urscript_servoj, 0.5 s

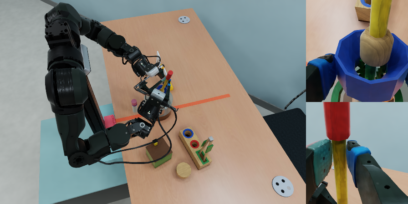R joints -8 26 -6 100 40 40 13, 305 -88 329, 67 66 33, 74 -63 -25, 10. L joints -31 -38 62 96 -32 -12 21, 307 -17 182, 44 -72 -53, -89 -42 -17, 50. Camera 122 -561 922, 15 55 -82, 96 -27 0
servoj([-0.1409, 0.4568, -0.1048, 1.7534, 0.7029, 0.6910, 0.2308]) # right
rq_move(227) # right
servoj([-0.5361, -0.6637, 1.0735, 1.6784, -0.5529, -0.2154, 0.3637]) # left
rq_move(116) # left

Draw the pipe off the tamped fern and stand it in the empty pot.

servoj([-0.0620, 0.4024, -0.3165, 1.4634, 0.4463, 0.6611, 0.5838]) # right
rq_move(255) # right
rq_move(231) # left
